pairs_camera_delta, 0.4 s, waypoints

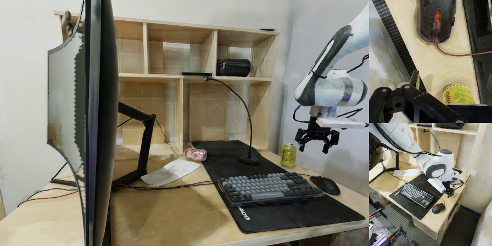R 577 131 664, 1 96 28, -98 -5 20, 88. Camera 355, 1 -99 -16

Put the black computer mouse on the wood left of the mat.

position x=+10 y=+22 z=-77 rotation rx=-6.5 ry=-0.7 rz=+1.1 grip=-1
